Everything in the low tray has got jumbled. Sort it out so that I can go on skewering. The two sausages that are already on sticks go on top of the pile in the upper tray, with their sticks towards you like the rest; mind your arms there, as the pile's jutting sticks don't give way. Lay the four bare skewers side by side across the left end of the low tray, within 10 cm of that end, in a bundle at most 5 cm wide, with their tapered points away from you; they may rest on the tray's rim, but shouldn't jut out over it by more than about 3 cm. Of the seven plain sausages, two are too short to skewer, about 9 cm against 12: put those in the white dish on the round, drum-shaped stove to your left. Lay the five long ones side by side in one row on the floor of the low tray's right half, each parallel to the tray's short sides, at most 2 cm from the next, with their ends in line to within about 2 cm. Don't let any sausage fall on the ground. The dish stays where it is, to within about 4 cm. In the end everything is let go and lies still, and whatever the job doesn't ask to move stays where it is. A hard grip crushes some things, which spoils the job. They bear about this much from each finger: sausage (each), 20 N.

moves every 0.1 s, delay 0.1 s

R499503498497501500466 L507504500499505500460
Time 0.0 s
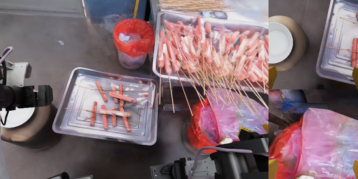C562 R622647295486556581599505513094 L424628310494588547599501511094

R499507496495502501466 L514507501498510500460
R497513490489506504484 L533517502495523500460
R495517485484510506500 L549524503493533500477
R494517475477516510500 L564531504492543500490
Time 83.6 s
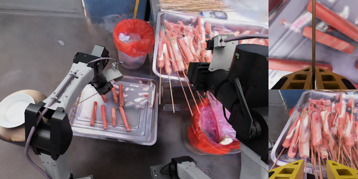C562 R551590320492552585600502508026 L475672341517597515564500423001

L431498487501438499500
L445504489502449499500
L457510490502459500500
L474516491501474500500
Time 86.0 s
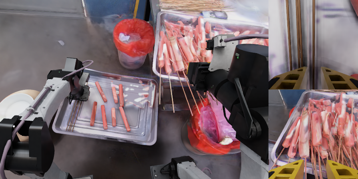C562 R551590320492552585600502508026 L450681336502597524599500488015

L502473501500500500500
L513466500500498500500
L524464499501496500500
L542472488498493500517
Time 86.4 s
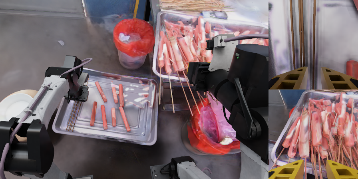C562 R551590320492552585600502508026 L451676333501598518599501490015

L556479479495491499517
L563484473492488499508
L565486471492486499500
L562489474492485499500
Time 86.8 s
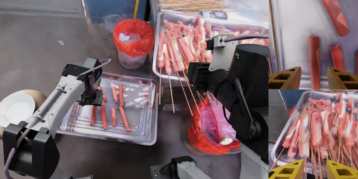C562 R551590320492552585600502508026 L468670323499600507600501495032

L559495475491484499500
L546501483492486499500
L537502488493489498500
L524501495496492498500
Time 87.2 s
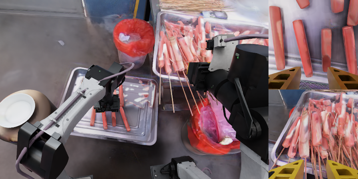C562 R551590320492552585600502508026 L483668314498600500600502506032

L517501499497495497500
L512502501498498498500
L511502501498500498500
L511502501498500498500
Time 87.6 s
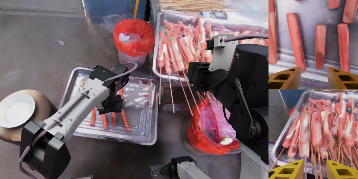C562 R551590320492552585600502508026 L485668313498600498599502512032

L511502501498501498500
L509502500
L506501500
L503500500
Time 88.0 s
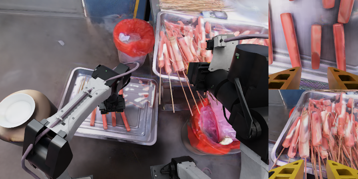C562 R551590320492552585600502508026 L487668314499600497599501512032

hold
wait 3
L500505499
L500510499
L500521496
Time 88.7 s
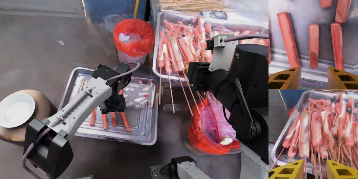C562 R551590320492552585600502508026 L488668314500600497599500511032

L498532494
L496535491497500502500
L495533491497499502500
L496526493
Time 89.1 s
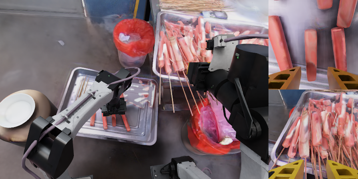C562 R551590320492552585600502508026 L489676314501600498599499511032

L496522492
L496517493
L496513494
L496511494
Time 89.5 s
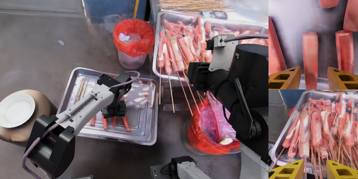C562 R551590320492552585600502508026 L489681314500600497599500511032

L496509495
L496509494
L496509495
L496509494
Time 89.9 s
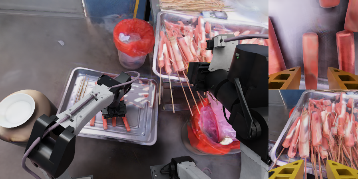C562 R551590320492552585600502508026 L489681313500600497599500511032

L497506496
L499503498500500500483
L500501500500500500483
L499497499500500500492
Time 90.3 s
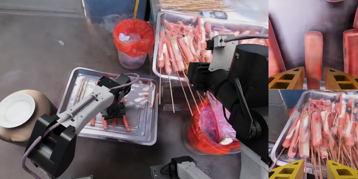C562 R551590320492552585600502508026 L488683312500600496599501511020

L499493499
L500484500
L500475501
L502467504
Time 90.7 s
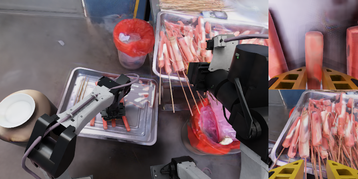C562 R551590320492552585600502508026 L487682311498600493599503511016

L505462509505500497500
L505467508505500497500
L504472508505500497500
L504479507505500497500
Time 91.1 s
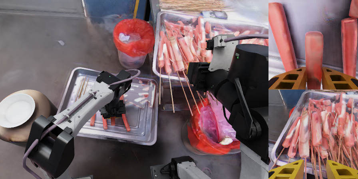C562 R551590320492552585600502508026 L488676311498600492599503511016

L503482506505500497500
L503484505504500497500
L503484505504500497500
L503484505504500497500
L503485505504500498500
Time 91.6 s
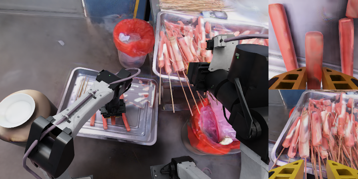C562 R551590320492552585600502508026 L488674311498600493599503511016

L502487504504500498500
L501490503503500498500
L500493501
L500496501
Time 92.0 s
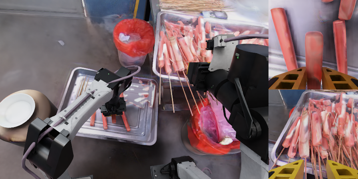C562 R551590320492552585600502508026 L489671312500600496599501511016

hold
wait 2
L491500501
L484500501501500501500
L464500502
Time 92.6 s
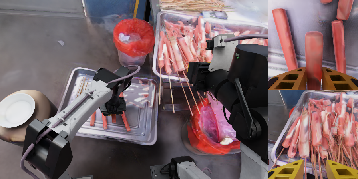C562 R551590320492552585600502508026 L488670313501600497599500512016

L445502501501501503500
L428505501501502504500
L422506502502503504500
L419506503503505505500
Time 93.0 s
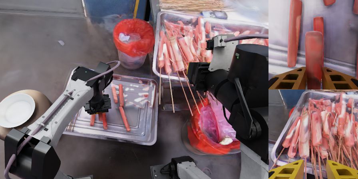C562 R551590320492552585600502508026 L471668314502600500599498516016

L418507502502506506500
L419507501502508507500
L419508500501508506500
L420508499500508506500
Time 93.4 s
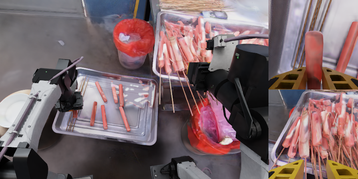C562 R551590320492552585600502508026 L445667316499600506598499519016

L421508499500509506500
L422507500500509505500
L421507503500509505500
L421507507501508504500
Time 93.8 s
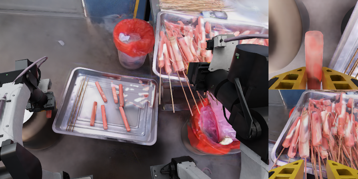C562 R551590320492552585600502508026 L418666315496599510598502519016

L423509507501508504500
L434515506500508503500
L445521506500508502500
L466531505499507500500
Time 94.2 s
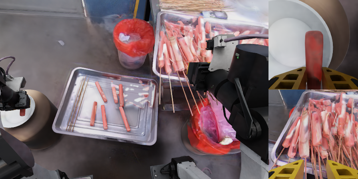C562 R551590320492552585600502508026 L393666316490599513598507517016

L481537504498506499500
L494537501497505498500
L501540496496503496500
L503536493495502495500
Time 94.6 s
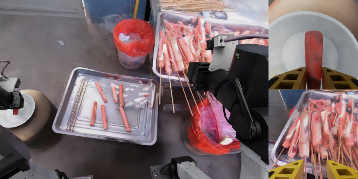C562 R551590320492552585600502508026 L386671319487598517599511513016

L503530493495501495500
L502524494495501495500
L502523495496501496500
L502522495496501496500
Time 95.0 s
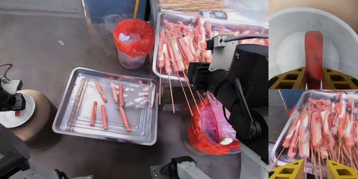C562 R551590320492552585600502508026 L386674318488598516599510512016

L502521494496501496500
L502518494496501496500
L501511497498500498500
L501504500
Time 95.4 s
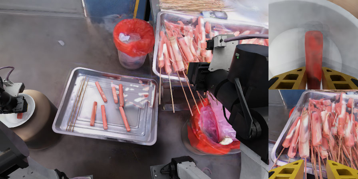C562 R551590320492552585600502508026 L386679317491599513599507512016

hold
hold
hold
L500500500500500500510
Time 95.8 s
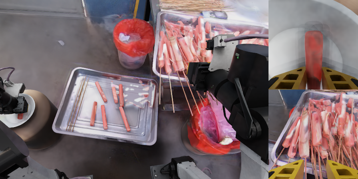C562 R551590320492552585600502508026 L386680317492599513599507511016

L500500500500500500510
L500496500500500500505
L500492500
L501481500
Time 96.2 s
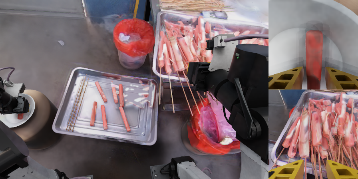C562 R551590320492552585600502508026 L386680317492599512599507511026

L501470501
L507463509502500502500
L515461514504500503500
L534468517503498502506
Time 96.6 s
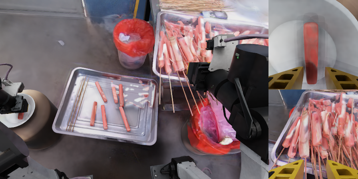C562 R551590320492552585600502508026 L388675316494599509599505511026

L549472520503497502506
L560475522503496503500
L564479521502494503500
L565484518501492502500
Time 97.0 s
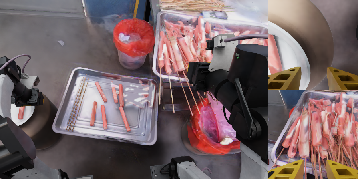C562 R551590320492552585600502508026 L406671323497600509600502508031

L564488516500491502500
L563488516500490502500
L563488518501490502500
L563489522501490502500
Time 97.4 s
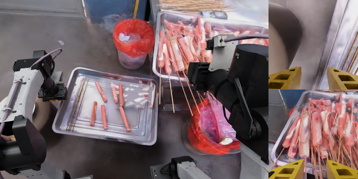C562 R551590320492552585600502508026 L431670328499600506600501510031

L563493522500490502500
L563495522499490502500
L564495522500491502500
L564495522500491502500
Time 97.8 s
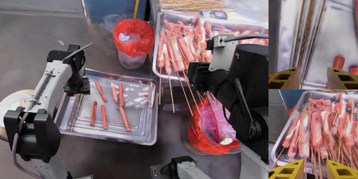C562 R551590320492552585600502508026 L454670335500600503599500513031

L565495522501491501500
L561495521501491501500
L557495519501492500500
L542495515501493500500
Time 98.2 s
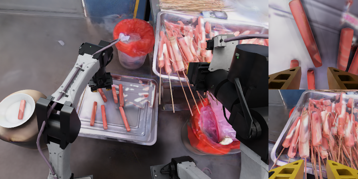C562 R551590320492552585600502508026 L476670342499600500599501517031

L530496511502494500500
L515495507502495500500
L507494504502496500500
L503495502
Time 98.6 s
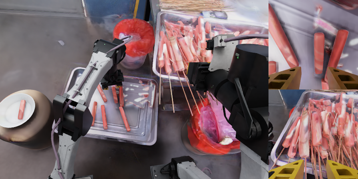C562 R551590320492552585600502508026 L485670345500600500598500521031

L503496501
L503496501
L503496501
L502497501
